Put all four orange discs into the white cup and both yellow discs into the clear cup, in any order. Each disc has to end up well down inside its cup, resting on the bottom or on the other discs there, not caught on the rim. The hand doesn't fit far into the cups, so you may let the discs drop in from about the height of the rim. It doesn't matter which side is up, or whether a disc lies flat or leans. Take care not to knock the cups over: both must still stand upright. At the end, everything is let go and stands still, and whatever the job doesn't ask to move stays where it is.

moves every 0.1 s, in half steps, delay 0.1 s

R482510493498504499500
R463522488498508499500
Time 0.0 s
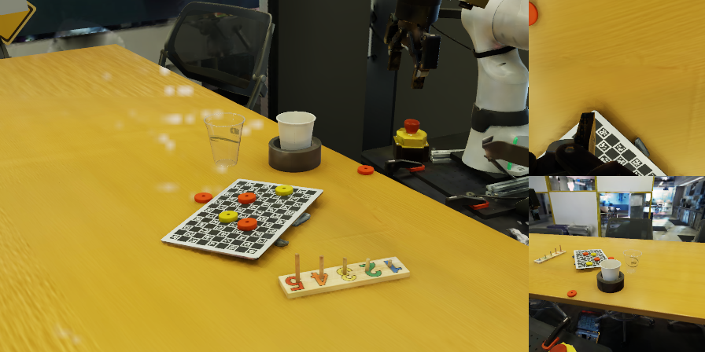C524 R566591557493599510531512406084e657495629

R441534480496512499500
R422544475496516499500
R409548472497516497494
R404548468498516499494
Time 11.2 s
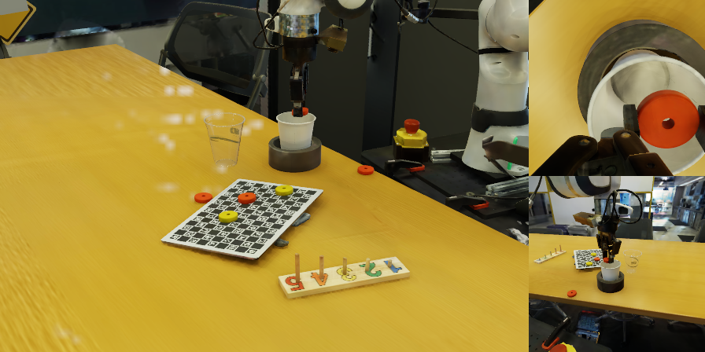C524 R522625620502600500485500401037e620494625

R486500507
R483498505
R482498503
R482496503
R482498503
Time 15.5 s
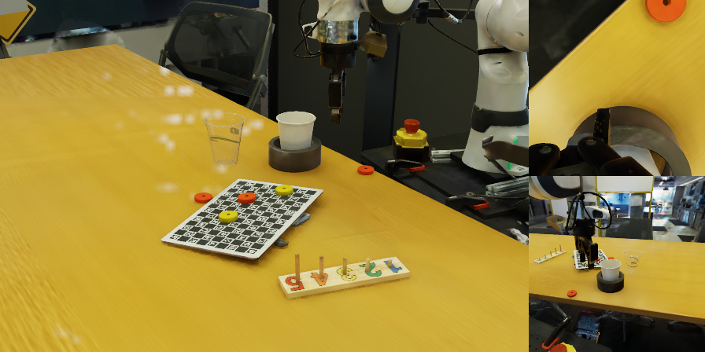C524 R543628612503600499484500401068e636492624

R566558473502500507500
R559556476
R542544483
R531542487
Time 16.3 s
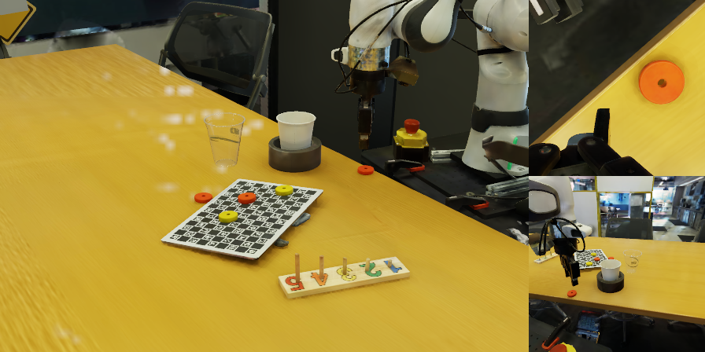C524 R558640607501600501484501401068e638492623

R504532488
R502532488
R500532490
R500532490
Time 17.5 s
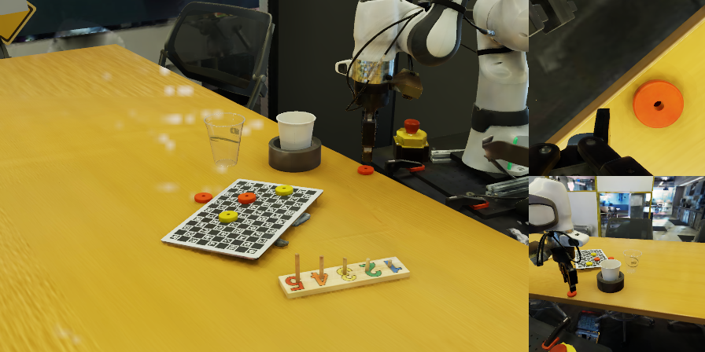C524 R559646605500600500484500401068e631492622

R499506504
R498502506
R498498506
R497498503
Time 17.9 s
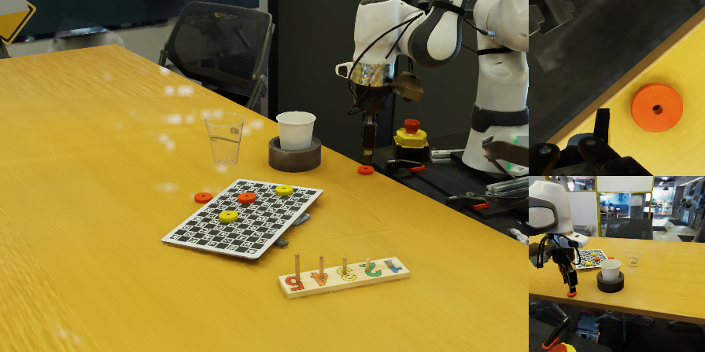C524 R559647605500600500484500401068e629493622

hold
hold
hold
hold
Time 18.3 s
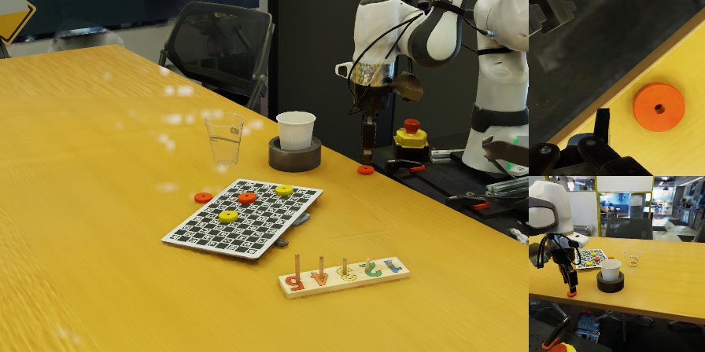C524 R559647606500600500484500401068e629493622

hold
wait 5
R499516502
R499536502
R500546500
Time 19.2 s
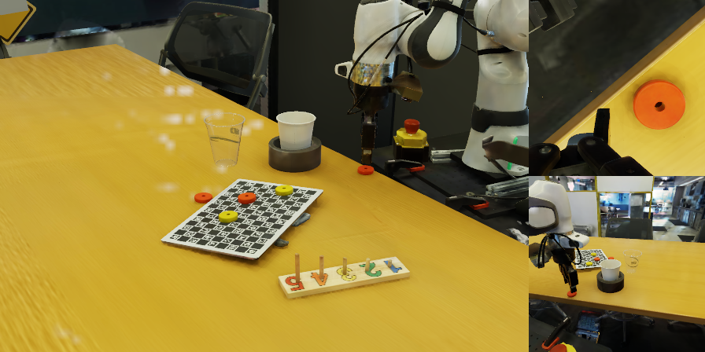C524 R558647606499600501485500401068e628493622

R504552498
R505544497
R504530495
R501518496
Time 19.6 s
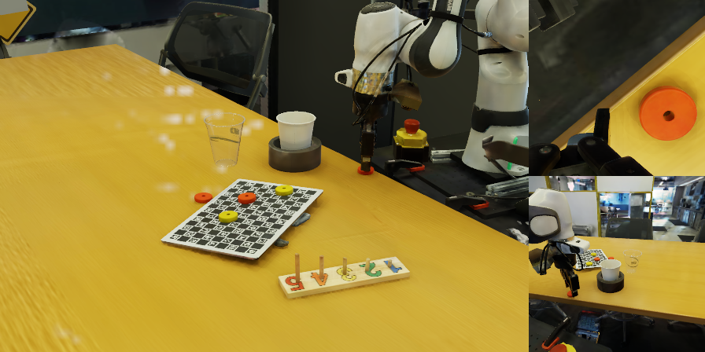C524 R559652606499600501485501401068e622494621

R499512494
R499508494
R501508496
R500508497498500499460
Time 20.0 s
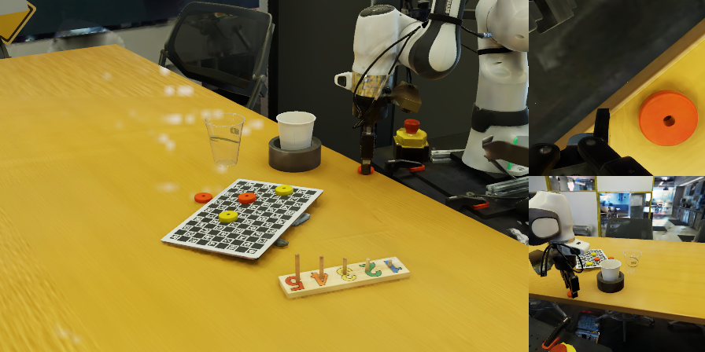C524 R559653606499600501484501401068e620494621

R500506497498500499460
R500504500498500499460
R500502500498500499460
R499500502498500499460
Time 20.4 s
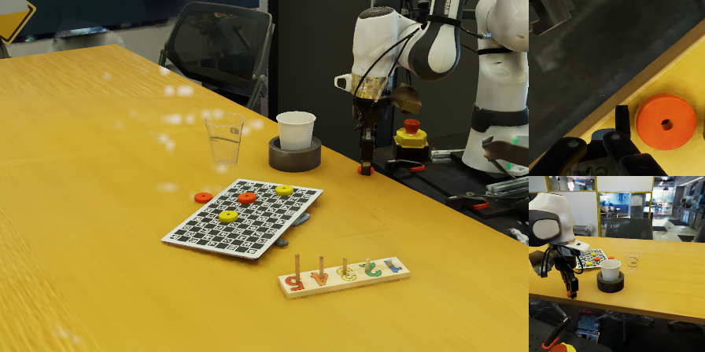C524 R559654606500600500484500401042e619494621

R499498502500500500463
R502500501500500500463
R502500501500500500463
hold
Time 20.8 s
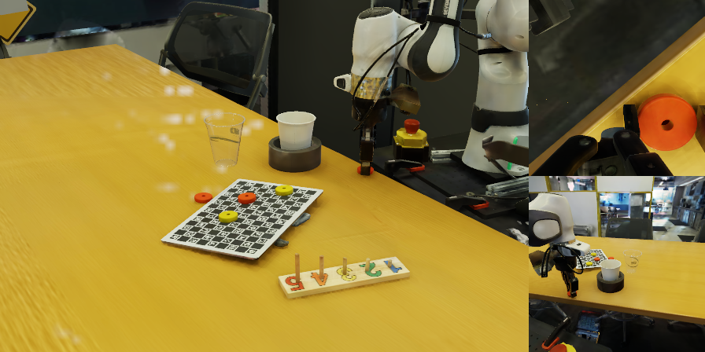C524 R559654606500600500484500401037e619494621

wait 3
R502476501
R502454501
R497416503
R492382501
R477360507
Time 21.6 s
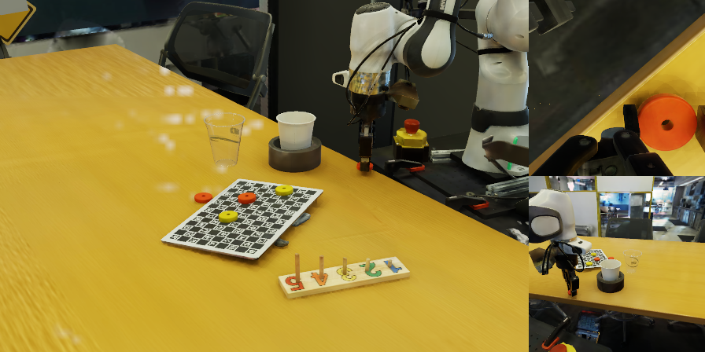C524 R558651607502600500483500401037e624494621

R463350514
R454368522
R449392525
R442420530
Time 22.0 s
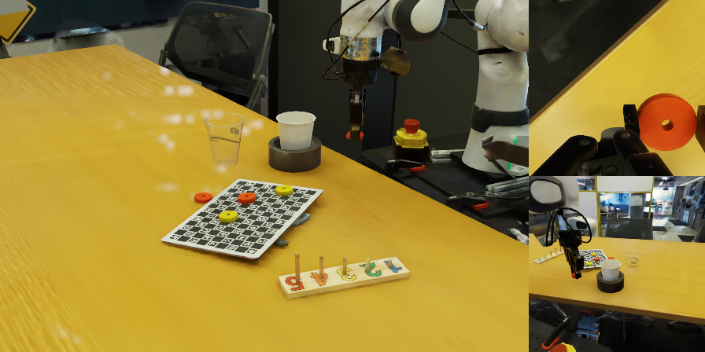C524 R551632608500600500484500401037e640492623

R435442535
R426458540
R419470545
R414486546505498494490
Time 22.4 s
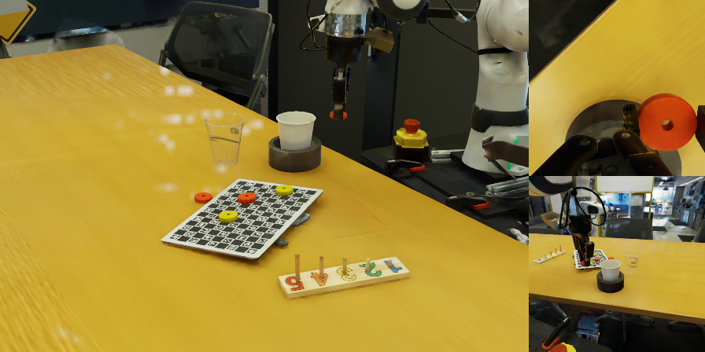C524 R541623612498600498483498401037e642492624

R418496544505498494490
R434504536505498494490
R443508531505498494490
R452508528505498494490
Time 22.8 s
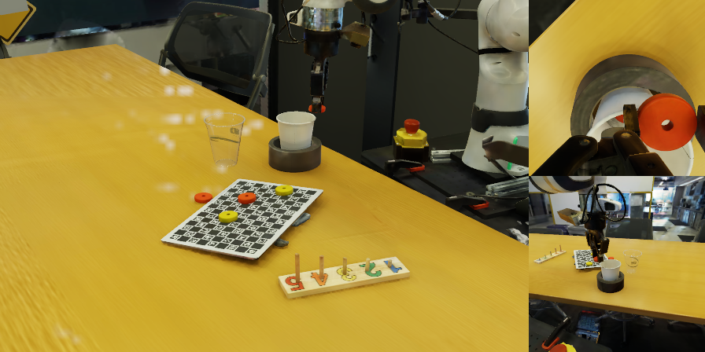C524 R531622617498600498483497401037e632492624

R457506524507498495490
R463504524507498495490
R469502522505498497490
R476504519505498497490
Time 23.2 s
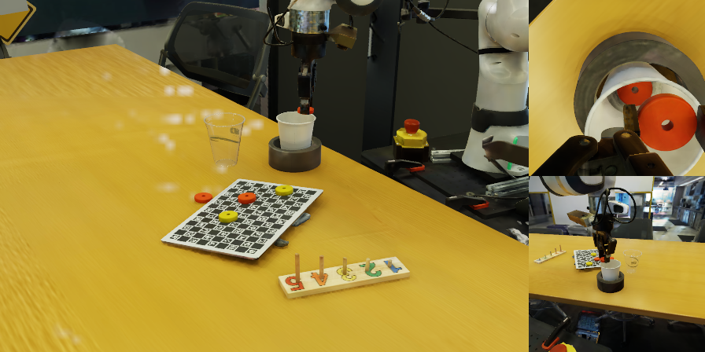C524 R525623619499600498483497401037e625493625

R480506518505498497490
R483506517505498497490
R482508516507498498490
R482508516507498498490
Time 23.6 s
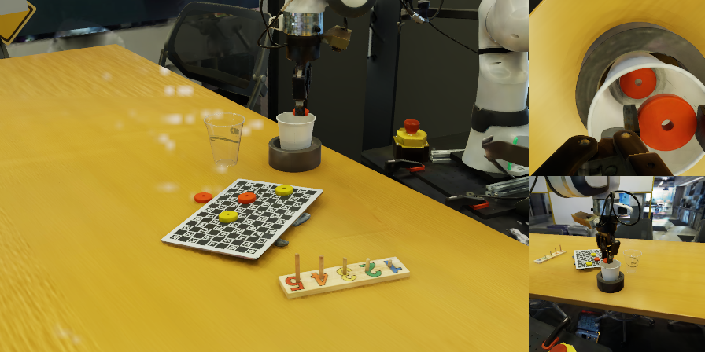C524 R522625620500600497483497401037e622493625

R485504516506498499490
R487500513506498499490
R490498512506498499490
R491496511506498499490
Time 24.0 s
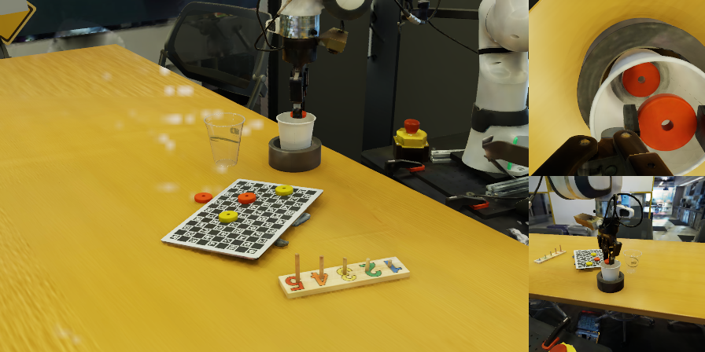C524 R521626621501600497483498401037e619494625

R494494511507498501490
R494494511507498501490
R495494509
R498496506
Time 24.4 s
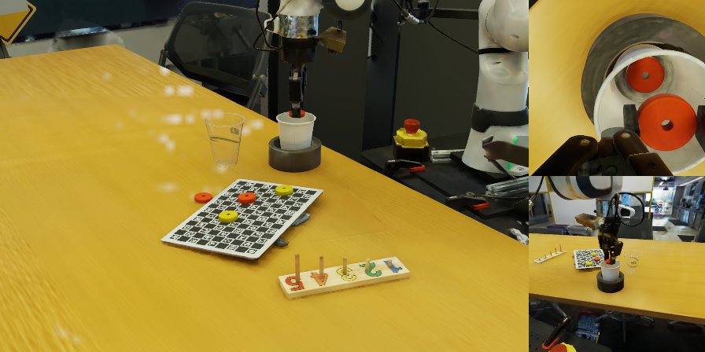C524 R520626622500600499485499401037e619494626

hold
hold
R503500497
R504500495
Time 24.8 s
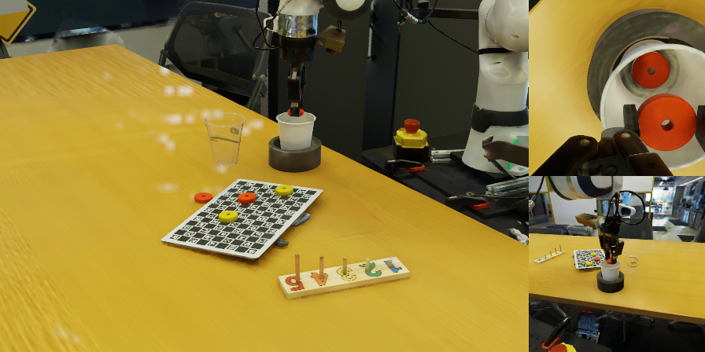C524 R520626623500600501484500401037e619494626

R504500495
R503500497
R501500496
hold
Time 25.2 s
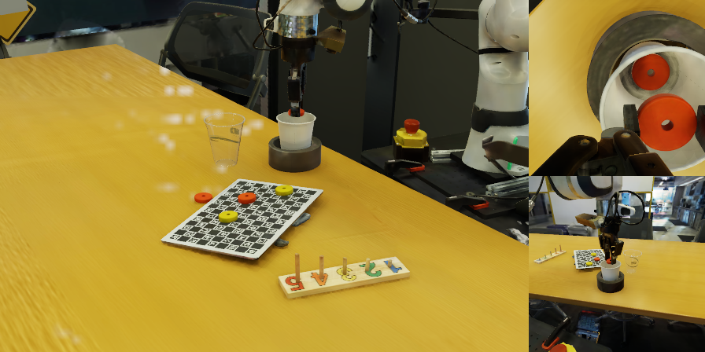C524 R520626622500600501484501401037e619494626

hold
hold
hold
hold
R502500501498500499531
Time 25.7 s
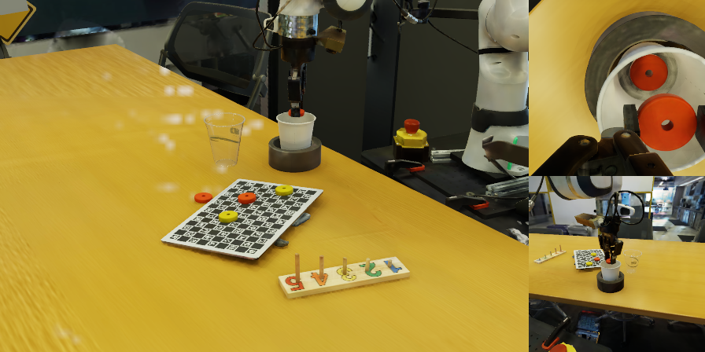C524 R520626622500600501484501401037e619494626

R502500501498500499531
R500500500499500502531
R498500499499500502524
R500500497499498502515
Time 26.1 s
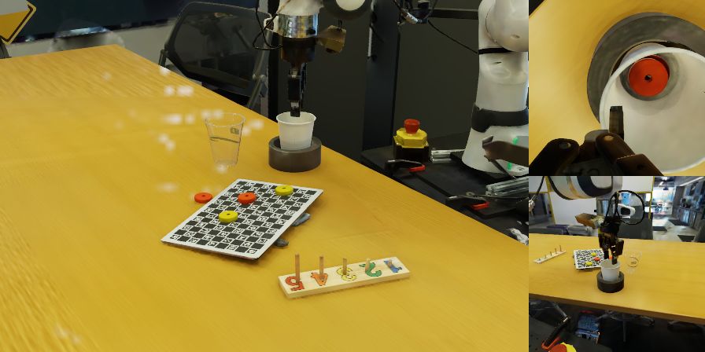C524 R520626622501600501484501401057e619494626

R500500497499498502506
hold
hold
hold
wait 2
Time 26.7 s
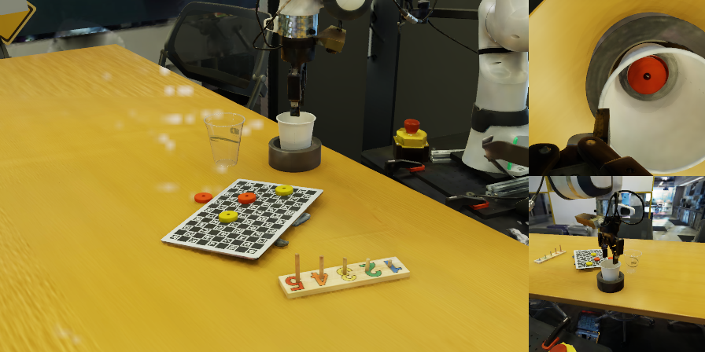C524 R520626622501600501484501401068e619494626

hold
hold
R498490483
R497480466
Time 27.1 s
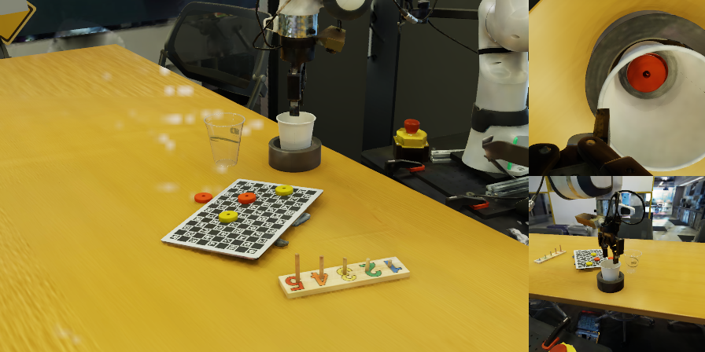C524 R520625622500600500485500401068e619494625

R492476440
R489474419
R489480403
R491486400501506496500
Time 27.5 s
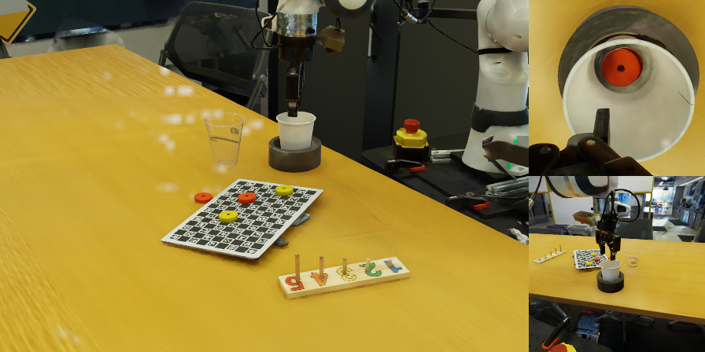C524 R518624615498600500487499401068e619494624

R490494402501506496500
R488502405501506496500
R483512406502506494500
R482520408502506494500
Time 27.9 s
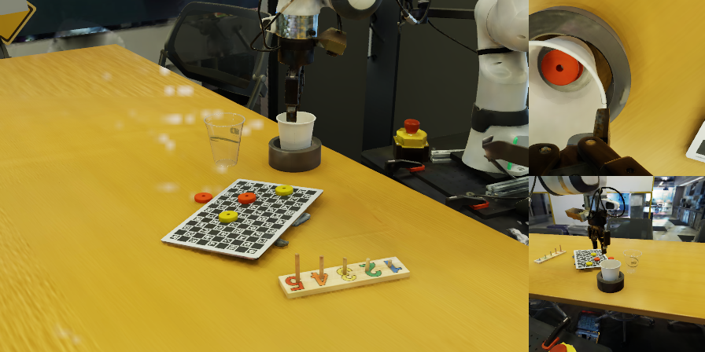C524 R517622600498600499486499401068e618494622

R481526410502504494500
R480530411502504494500
R477538414504504495500
R476542416505504497500
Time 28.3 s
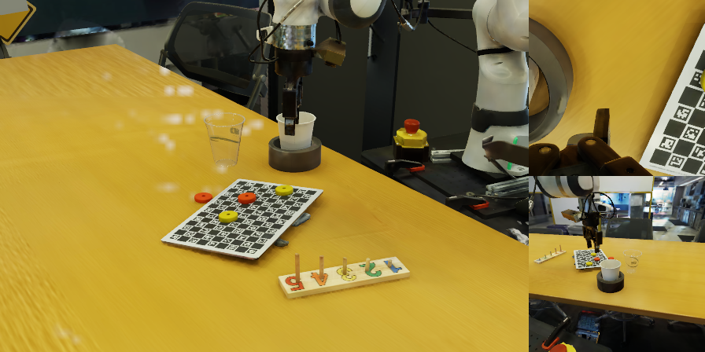C524 R516625586499600498486498401068e612496620

R475552423507504498500
R476556431506504499500
R478550448
R479548462
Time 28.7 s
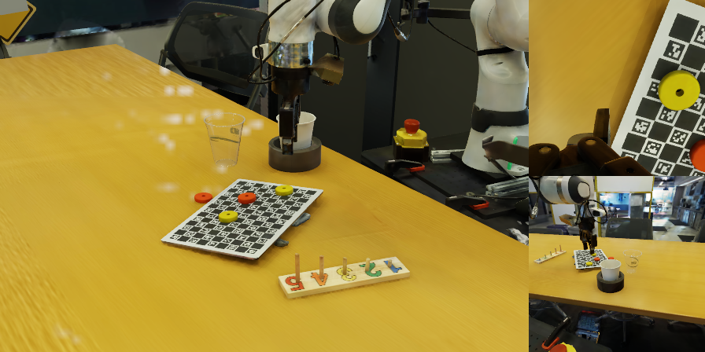C524 R515631575501600498485498401068e604499617

R480542474
R482538480
R485534483
R487528484
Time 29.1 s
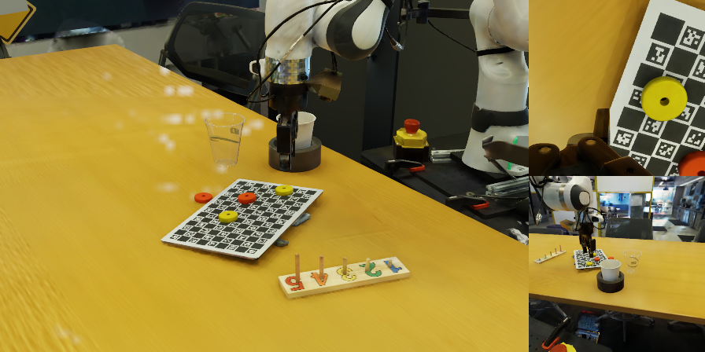C524 R514637571501600498485498401068e599502615

R487524487
R488522490
R488522493
R488522496
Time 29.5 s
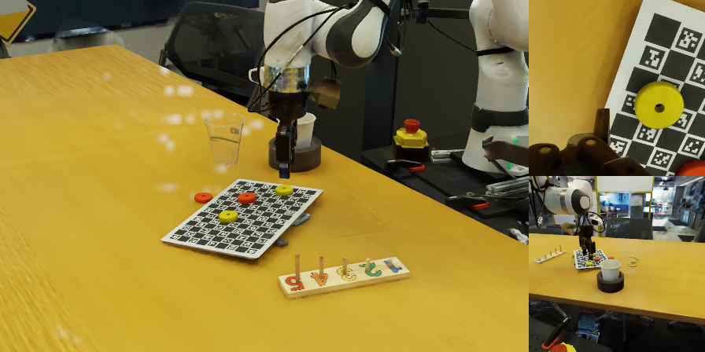C524 R513641570501600498485498401068e596504614

R490520497
R490514497
R490508497
R490504497
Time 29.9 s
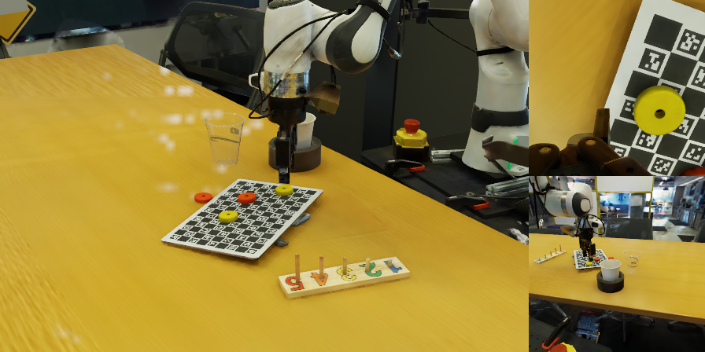C524 R513643570501600498485498401068e595505614

R488502498
R491502498
R496504499
hold
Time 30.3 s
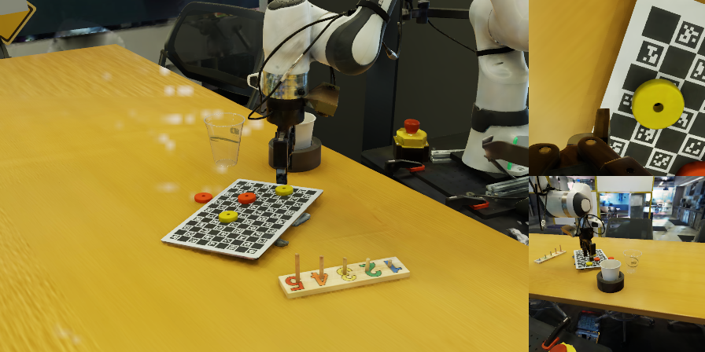C524 R512643569500600500484500401068e594505613

hold
hold
hold
R503496503
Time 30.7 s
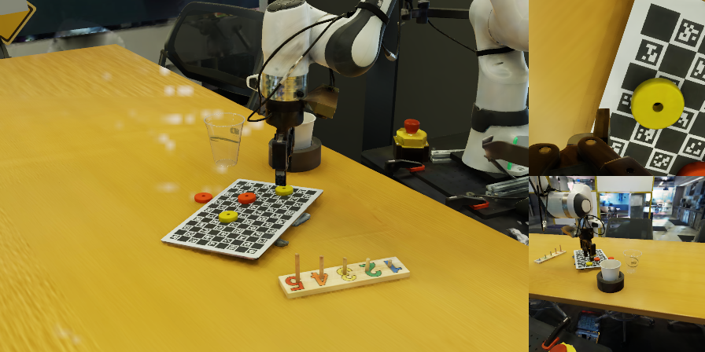C524 R512644569500600500484500401068e593506613

R503496503
R503498503
R503498503
R503496503
R502496501
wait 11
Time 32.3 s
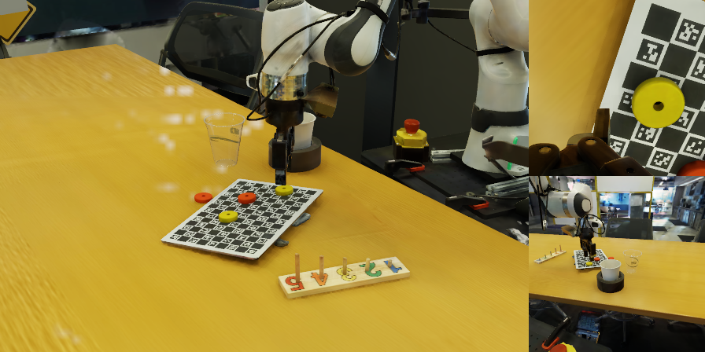C524 R512643569500600500484500401068e594505613

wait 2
R504518501
R506532502
R504542501
R500548500
R494542498
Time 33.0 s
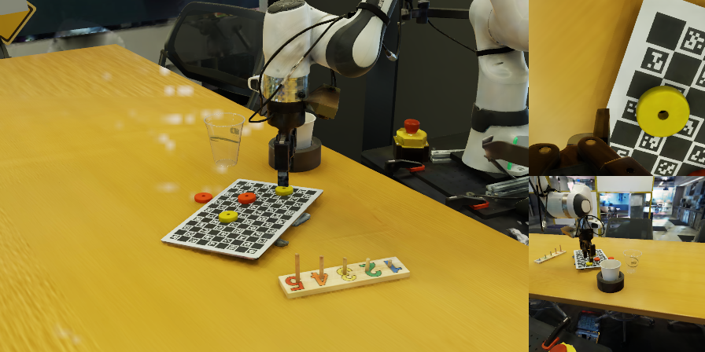C524 R513645570501600501484501401068e593506613

R491534498
R490524500
R488518498
R490514500
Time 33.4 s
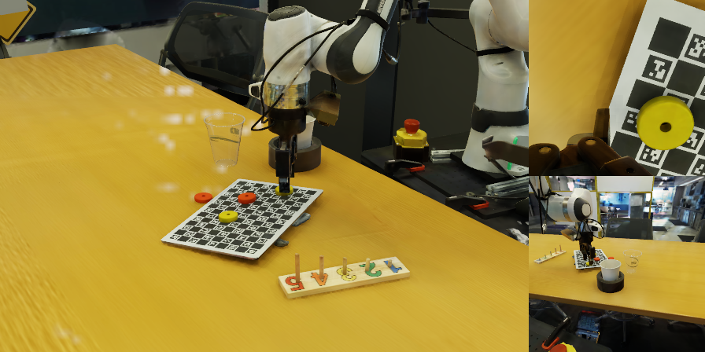C524 R513648570501600500485501401068e591507613

R493512499
R496506499500500500460
R497502497500500500460
R498498496500500500460
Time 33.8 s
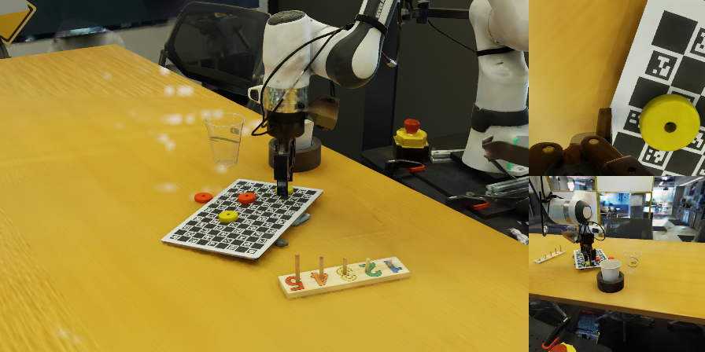C524 R512650570501600500484500401061e590508613

R498496496500500500460
R497496497500500500460
R498498499500500500463
R500498500500500500463
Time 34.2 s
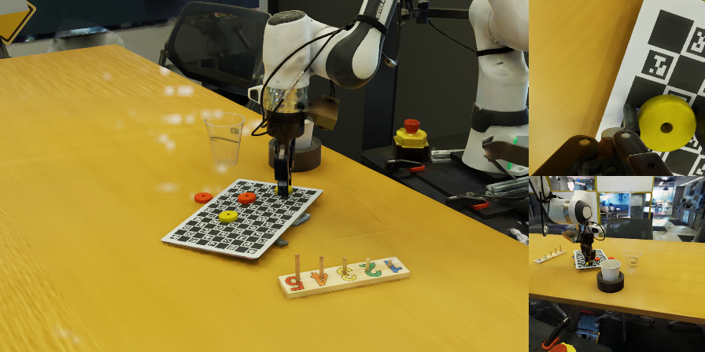C524 R512650569500600500484500401037e590508613

R502500501500500500463
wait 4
R502476501
R502454501
R494422513
R490396525
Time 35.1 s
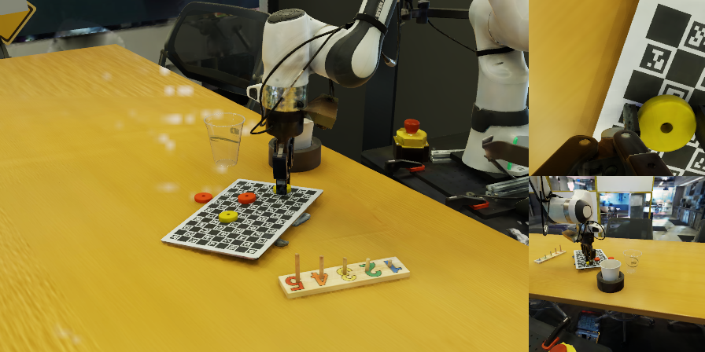C524 R511648569499600500484500401037e591507613

R483392543
R480398556
R476418568
R472434572497498495490
